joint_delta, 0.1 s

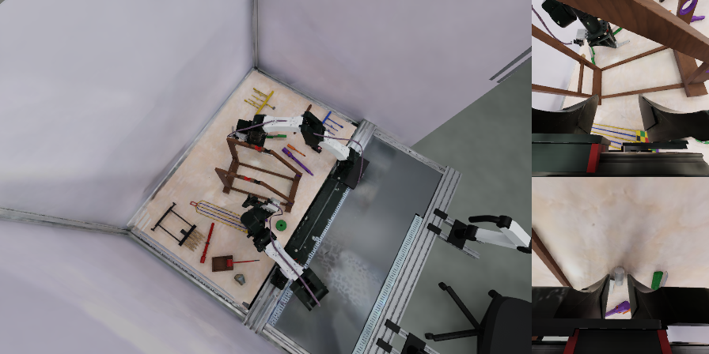R joints 19 140 120 -63 -1 0, 442 -144 15, 9 8 -99, 32 -95 -4, 34. L joints -16 65 30 4 46 54, 278 120 143, 38 -85 -36, -86 -18 -47, 80. Camera 128 300 1298, 15 -24 -96, -84 -54 1

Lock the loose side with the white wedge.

R498500499506498500466 L500500500500500500499
